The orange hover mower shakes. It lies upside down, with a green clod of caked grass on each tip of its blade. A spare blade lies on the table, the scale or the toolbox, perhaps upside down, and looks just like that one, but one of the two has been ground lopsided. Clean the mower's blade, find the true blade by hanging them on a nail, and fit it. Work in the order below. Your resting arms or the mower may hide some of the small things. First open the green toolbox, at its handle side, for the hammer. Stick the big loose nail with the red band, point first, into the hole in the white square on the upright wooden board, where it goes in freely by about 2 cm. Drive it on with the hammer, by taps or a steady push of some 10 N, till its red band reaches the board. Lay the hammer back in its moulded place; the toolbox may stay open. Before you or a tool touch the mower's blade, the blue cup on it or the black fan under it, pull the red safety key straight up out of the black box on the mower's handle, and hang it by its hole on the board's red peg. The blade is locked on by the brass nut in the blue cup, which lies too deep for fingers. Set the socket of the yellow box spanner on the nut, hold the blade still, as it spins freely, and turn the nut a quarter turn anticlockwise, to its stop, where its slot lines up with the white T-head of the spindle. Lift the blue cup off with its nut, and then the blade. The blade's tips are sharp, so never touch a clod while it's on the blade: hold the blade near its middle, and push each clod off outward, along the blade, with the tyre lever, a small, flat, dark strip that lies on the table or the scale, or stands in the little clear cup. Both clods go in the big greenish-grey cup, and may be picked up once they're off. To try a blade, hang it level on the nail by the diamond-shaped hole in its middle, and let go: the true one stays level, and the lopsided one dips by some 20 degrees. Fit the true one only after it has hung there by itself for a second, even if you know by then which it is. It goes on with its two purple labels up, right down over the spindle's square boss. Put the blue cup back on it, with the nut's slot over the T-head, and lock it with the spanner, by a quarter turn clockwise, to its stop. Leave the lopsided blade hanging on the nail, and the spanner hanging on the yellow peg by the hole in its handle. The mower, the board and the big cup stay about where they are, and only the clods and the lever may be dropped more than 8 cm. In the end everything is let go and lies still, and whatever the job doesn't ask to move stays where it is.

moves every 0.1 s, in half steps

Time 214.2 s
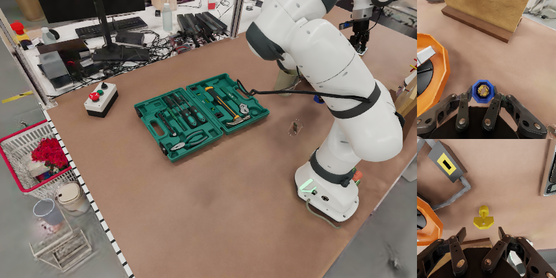C549 R726661558526589463583499556083e792523545 L650672470546588490479500402055e554556398

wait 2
L502476512500502500490
L505450524500506500490
L506426545499510503490
L506420557499512503490
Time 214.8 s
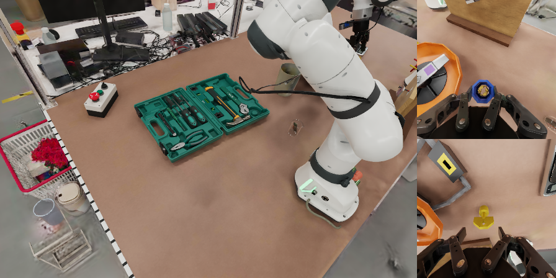C549 R726661558526589463583499556083e792523545 L651661477545589489475501403055e555555398

L509440565498510501490
L510462562497508499490
L512474560497508499490
L505484537498506501490
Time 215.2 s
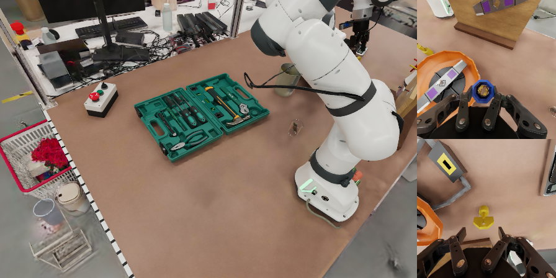C549 R726661558526589463583499556083e792523545 L654653490545588486469500405055e558558406

L505492541499506503490
L507498553500506500490
L511496575500508500490
L509496548
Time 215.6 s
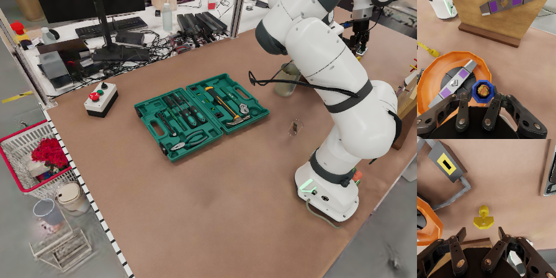C549 R726661558526589463583499556083e792523545 L656652501544588484464501407055e563562414

L507498542498504501490
L504500552500506500490
L508502574498508501490
L512502549
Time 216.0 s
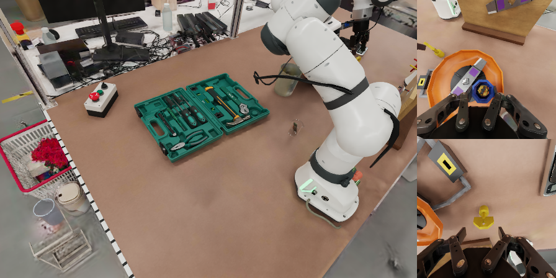C549 R726661558526589463583499556083e792523545 L658653512543588482461500408055e569566422

L507502542499504503490
L498504541500504500490
L502506551500504500490
L511506541498504501490
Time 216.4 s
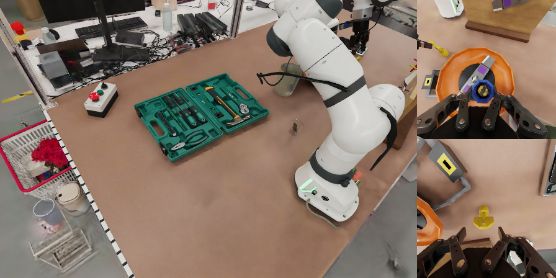C549 R726661558526589463583499556083e792523545 L659654521543588480458500409055e576571428

L504502528
L498500522500504500490
L499504520
L502504516
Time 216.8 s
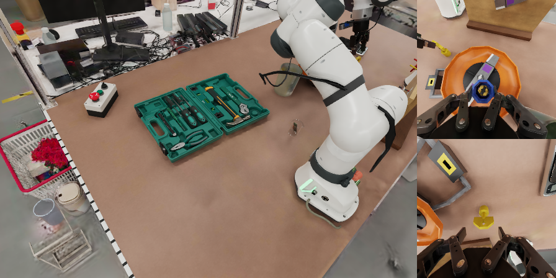C549 R726661558526589463583499556083e792523545 L660655526543588480456500410055e580574431

L501502515
L499500513
L497502516500502500490
L499502515
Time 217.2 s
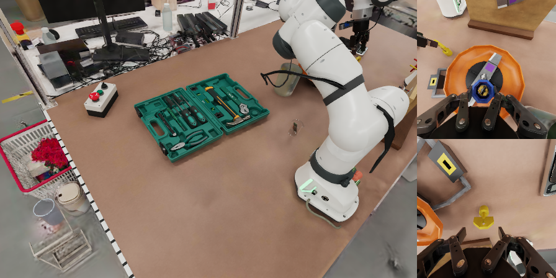C549 R726661558526589463583499556083e792523545 L660656528543588479456501410055e582576433

L499500509
hold
L496498500
L496498500
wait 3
L516498492500502500490
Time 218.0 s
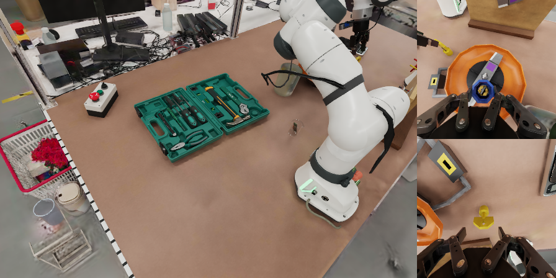C549 R726661558526589463583499556083e792523545 L661656529543588479455500411055e584576434

L530498484
L527500486
L519500493500502500490
L514500493
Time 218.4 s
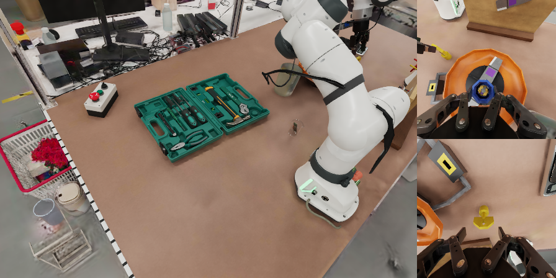C549 R726661558526589463583499556083e792523545 L665656526542588478454500411055e584576434

L522500490499502498490
L521498492
L511500496
L509504497
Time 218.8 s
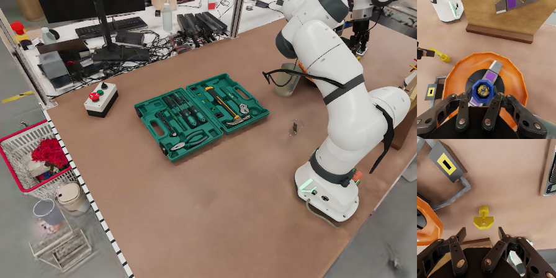C549 R726661558526589463583499556083e792523545 L669656525542588478453500412055e585576434

L511508494501500497490
L513510495
L509510497
L504506499
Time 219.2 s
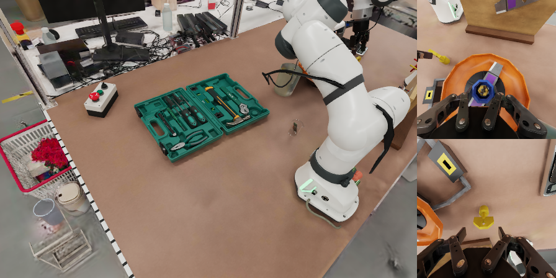C549 R726661558526589463583499556083e792523545 L671657524543587478453501412055e584576434

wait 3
L501500502
L501500502
L501506502
L501510502
L501514502
L503514501
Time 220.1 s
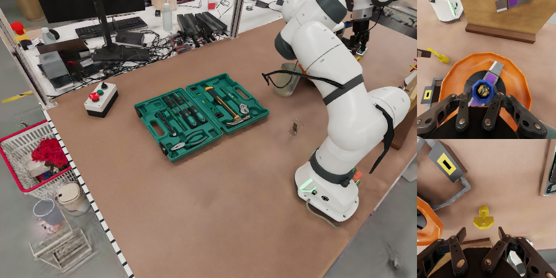C549 R726661558526589463583499556083e792523545 L670659524543587478453501412055e584577434

L503514501
L503514501
L501514502
L501512502
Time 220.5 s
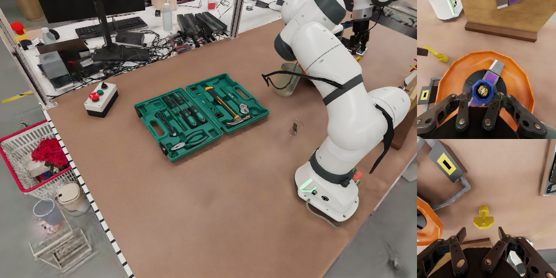C549 R726661558526589463583499556083e792523545 L671662524543587478453501412055e584578435

L501512502
L503512501
L503508501
L500506500
L500506500
L502506499
L500506500
L500506500
L500506500
L500506500
L500506500
L500500500
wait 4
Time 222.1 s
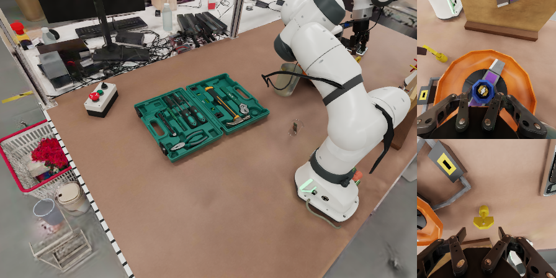C549 R726661558526589463583499556083e792523545 L671663524543587478453501412055e584578435

R504520499 L500500500500500500522
R507538495 L500500500500500500522
R507552495501500502500 L500500500500500500522
R505546496 L500500500500500500515
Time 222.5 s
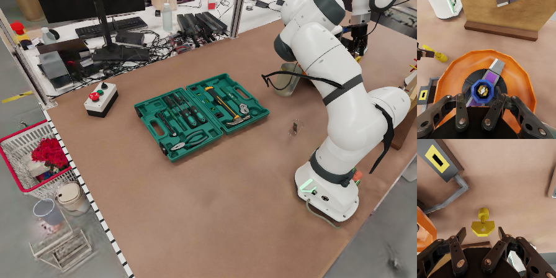C549 R727668557526589462583500556083e790524549 L670663524543587478453501412073e584578435

R505534496 L497474503500500500507
R506530493 L491448505
R504518499500500500460 L486430503
R503506501500500500460 L487438500
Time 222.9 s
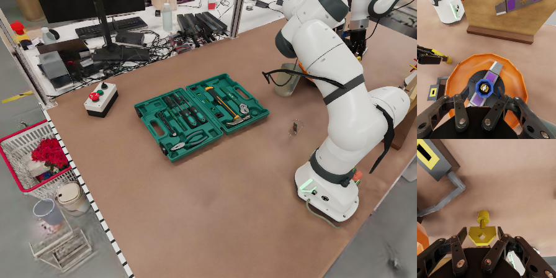C549 R728673556526589462583500556074e788526552 L669653525543588479453502412077e584575434

R499498503500500500460 L496470500
R500498500500500500460 L500492500
R502498499500500500460
R502498499500500500460
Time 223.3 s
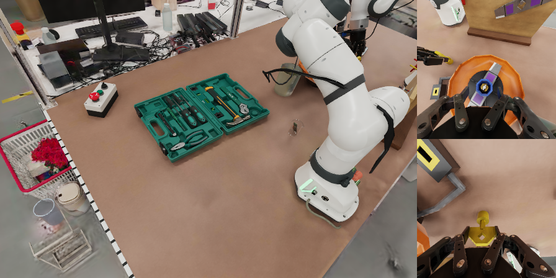C549 R728673556525589462583500556066e788526552 L668650525543588478453501412077e584574433

R502498499500500500460
R502482499
R502470499
R500464500
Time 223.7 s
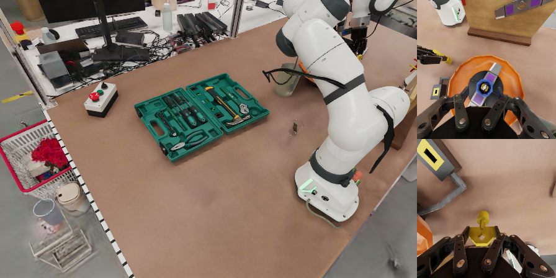C549 R728669556525589462583500556066e789525550 L668650525543587478453501412077e584574433

R500478500
R500486500
R503486501
R502482499
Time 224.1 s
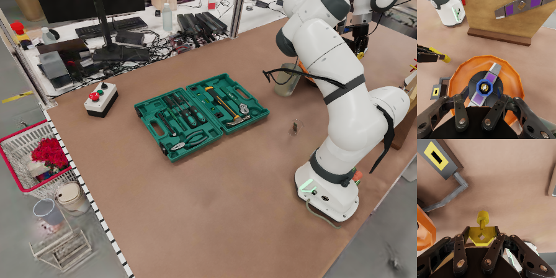C549 R728666556525589462583500556066e791523547 L668650525543587478453501412077e584574433

R499482498
R500484500
R500486500
R503490501
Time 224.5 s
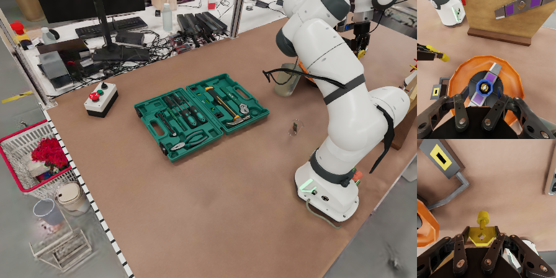C549 R728663556525589462583500556066e792523545 L668650525543587478453501412077e584573433

hold
hold
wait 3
R497472499 L502504495507504506500
R495446498 L504506492511506513500
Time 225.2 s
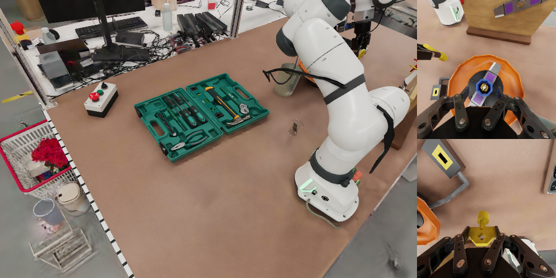C549 R728660556525589462583500556066e793522543 L669651525541589479451502413077e585572433

R482428492 L508506488518508519500
R473434485 L507504489518508519500
R468446484 L505508490517508517500
R459456481 L505508492514508516500
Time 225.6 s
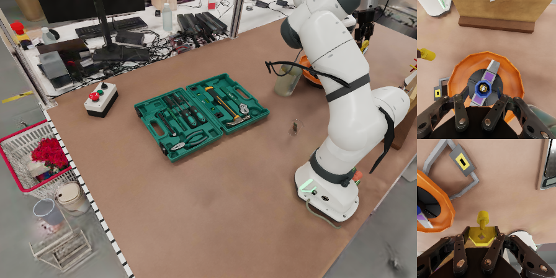C549 R722647553525589462583500556066e796520536 L670652522527595488445505417077e586566431

R448464475 L505508492514508516500
R441470469502498499490 L507506491517508517500
R464482484 L504504494512504510500
R464484488 L502506493510504509494
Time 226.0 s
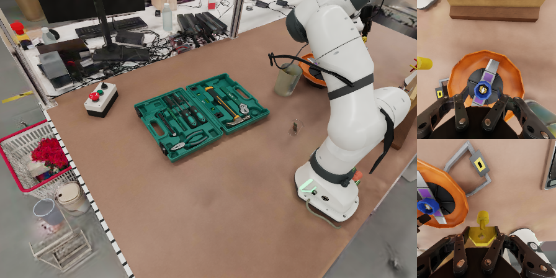C549 R713641548525589463582500557066e793521537 L672652521517598496441507420076e589560429

R453484481 L500508494513508512494
R434478471 L507506489517510517495
R459486481 L509502490511504511500
R461492487 L502504495511504511500
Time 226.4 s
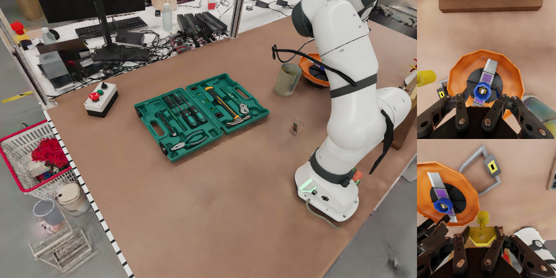C549 R703637543525589463582500557066e789523542 L673653519508600503436507424070e592556428

R450494480 L499508496513508512500
R429490469 L508508488517508517500
R457494482 L509502490511504511500
R461500487499498498490 L504504494511506511500
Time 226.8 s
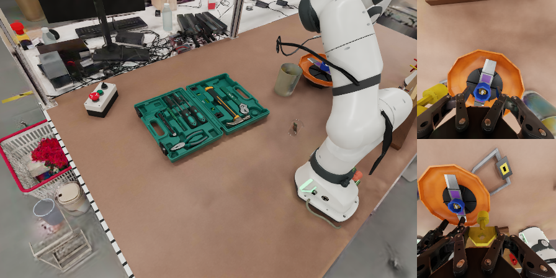C549 R692636538526589463582500557066e783527547 L674654517498599512432507427070e595552426

R450504480 L499508496513508512500
R428504467 L507508489516508515500
R455504483 L509502490511504511500
R460506489 L504502494511506511500
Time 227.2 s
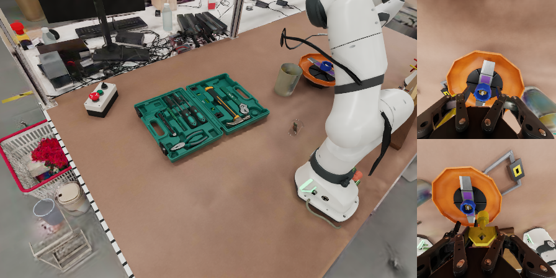C549 R682637533526589463582500558066e775532552 L675654516490597520428507431070e599549425

R453510483 L500506496513508512500
R441514473e449536506 L507508489514508514500
R460512483e461526499 L507504491511506511500
R470506494 L502504495511506511494
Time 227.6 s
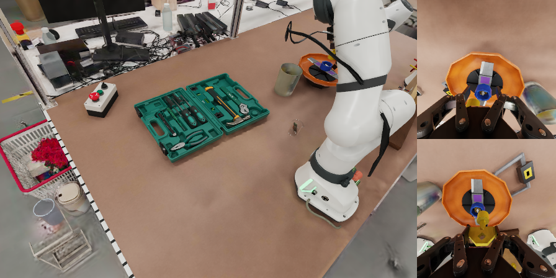C549 R673638529526589463582500558066e768537553 L676655515483594529423506436070e603546423

R473504491 L502506493513506512494
R473510491 L507506489513506512495
R478510493 L506502493511506511500
R486504497 L499502498507504506500
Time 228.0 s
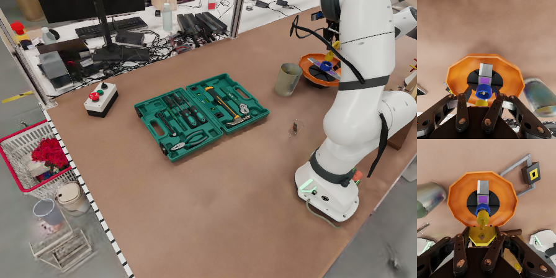C549 R668639527526589462582500558066e765540553 L677656513477590537421504439064e607545422

R494504500 L500504496510506509500
R496504501 L505506490514508514500
R499504503 L510506486517508517500
R499504503 L510504488514508516500
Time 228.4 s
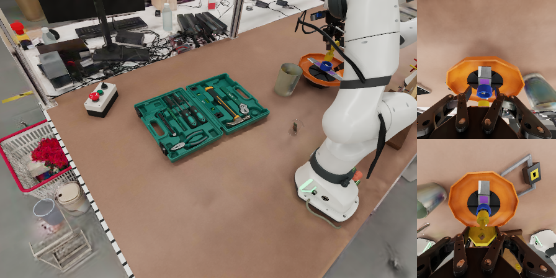C549 R668639527526589462582500558066e764541553 L678656512470583546417501444064e611543421

L504504492512508515500
L500504496507504506500
L499504498
Le504494494
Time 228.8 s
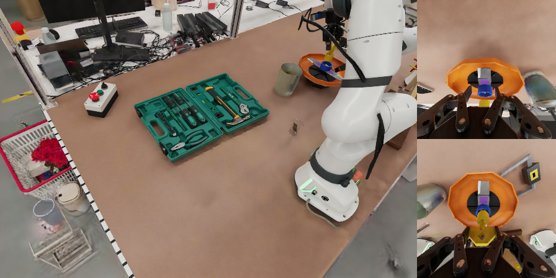C549 R668640527526589463582500558066e764541553 L678657511467580550416500446064e613543421

Le507494495
L502500495
L502500495
hold
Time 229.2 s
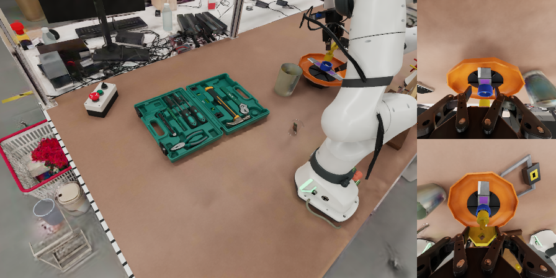C549 R668640527526589463582500558066e764541553 L678657511468580551416500446064e614542421

L499504498
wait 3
R504506492 L497518503
R508512486497498499490 L494530507500498500500
R508512486 L496528508
R502510493 L501518508
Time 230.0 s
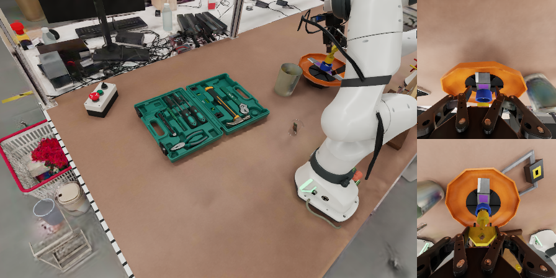C549 R669642525528589463581499558066e763541553 L677662512467580550416500445064e614545423

R501508497 L498512507
R501510497 L496516506
R501510497 L498516507
R500504500 L499510509
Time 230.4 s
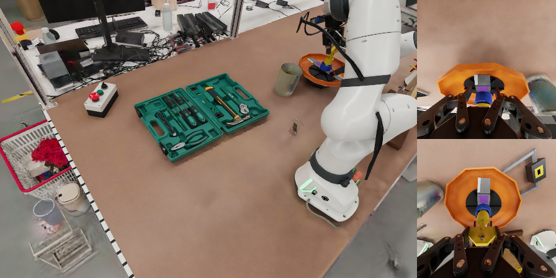C549 R669643525527588462581500558066e763541554 L676664513467580550416500445064e614546424

L498510507
L498514507
L500512506
L501506504500500500460
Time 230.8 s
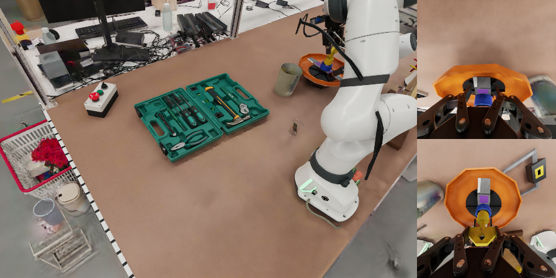C549 R669644525527588462581500558066e763541554 L676667514467580550416500445063e614548425

L501500502500500500460
L501498502500500500460
L500500500500500500460
L500500500500500500460
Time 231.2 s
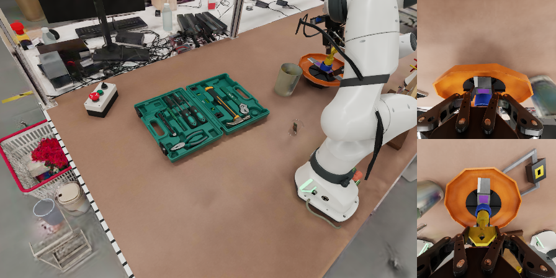C549 R669644525527589462581500558066e763541554 L676666514467580550417500445044e614548425

L500500500500500500460
L500500500500500500460
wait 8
R500506500
R500512500
R500514500
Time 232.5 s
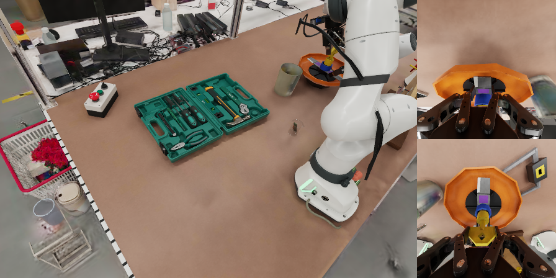C549 R669645525527588462581500558066e763541554 L676666514467580550417500445044e614548425

R498516501
R498514501
R498514501
R499514503
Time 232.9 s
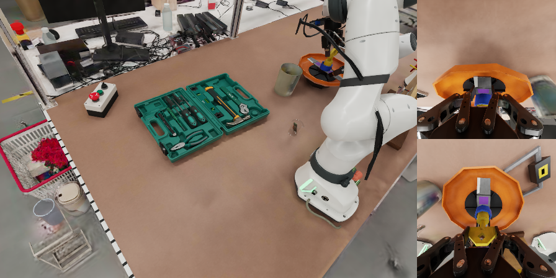C549 R669647525527588462581500558066e763542554 L676666514467580550417500445044e614548425

R499516503
R499514503
R498514501
R498514501
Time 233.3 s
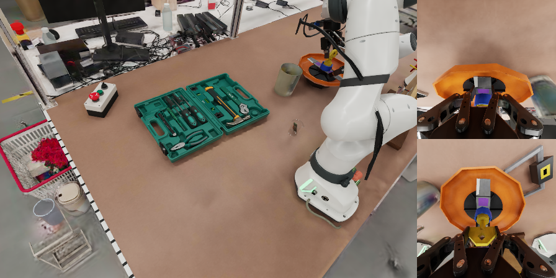C549 R669649525527588462581500558066e762543555 L676666514467580550417500445044e614548425

R498514501
R498510501
R500500500
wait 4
R498500501500510500490
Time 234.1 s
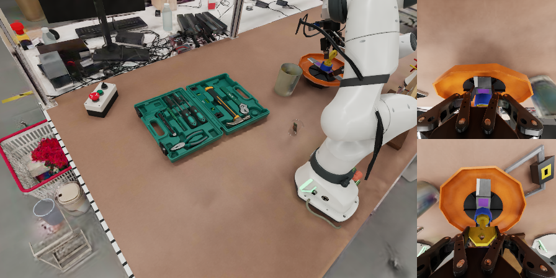C549 R669650525527588462582500557066e762543555 L676666514467580550417500445044e614548425

R497500503499520498490
R499498503499532498490
R500498500500538500490
R501500497501538502490
